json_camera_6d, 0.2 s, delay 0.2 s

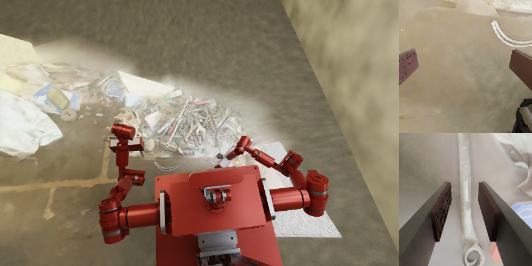R 122 205 1413, -30 37 88, 61 -63 48, 26. L -383 130 1261, 2 50 87, 100 -9 3, 94. Camera 1395, -2 -45 -89
{"right": {"position": [0.122, 0.205, 1.413], "rotation": [-0.733, -0.679, 0.030, 0.608, -0.635, 0.476], "gripper": 0.026}, "left": {"position": [-0.383, 0.130, 1.261], "rotation": [-0.094, -0.863, 0.496, 0.995, -0.090, 0.032], "gripper": 0.094}}

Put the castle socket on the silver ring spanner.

{"right": {"position": [0.119, 0.185, 1.402], "rotation": [-0.635, -0.765, 0.107, 0.722, -0.539, 0.434], "gripper": 0.038}, "left": {"position": [-0.383, 0.130, 1.261], "rotation": [-0.095, -0.863, 0.497, 0.995, -0.091, 0.033], "gripper": 0.094}}
